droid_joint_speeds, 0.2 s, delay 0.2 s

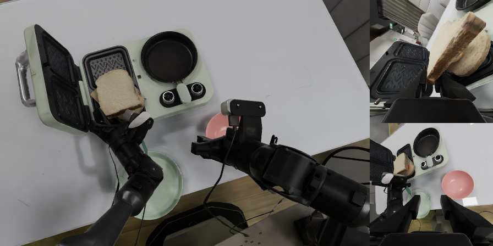R joints 41 76 -64 -12 51 66, 269 -86 211, 48 24 -84, -22 -90 -38, 42. L joints -44 114 -57 -78 -59 105, 431 148 113, 90 33 -29, -12 -44 -89, 14. Camera 175 12 763, 26 -8 -96, -29 -96 1

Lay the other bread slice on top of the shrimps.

[0.00, 0.00, 0.00, 0.00, 0.00, 0.00, 0.52, 0.01, 0.01, 0.03, 0.01, -0.02, -0.02, 0.62]
